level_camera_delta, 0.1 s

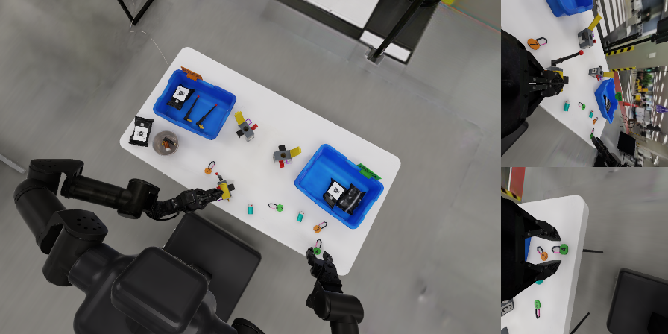R 277 1116 -166, 11 94 33, -95 0 31, 51. L -131 1045 77, 79 55 28, 34 -1 -94, 0. Camera 1152, 0 98 17, 100 0 0

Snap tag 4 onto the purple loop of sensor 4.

R502511501499500499502 L509507505501501499500
